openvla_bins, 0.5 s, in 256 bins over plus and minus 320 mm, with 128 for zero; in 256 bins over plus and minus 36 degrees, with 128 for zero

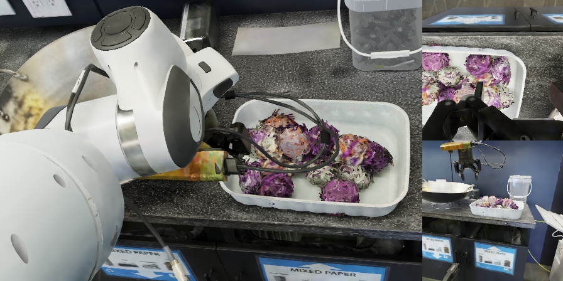R 8 29 810, 30 43 85, -94 0 34, 78. Camera 873, -21 -59 -78

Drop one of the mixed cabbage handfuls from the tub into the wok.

147 115 126 111 125 131 226
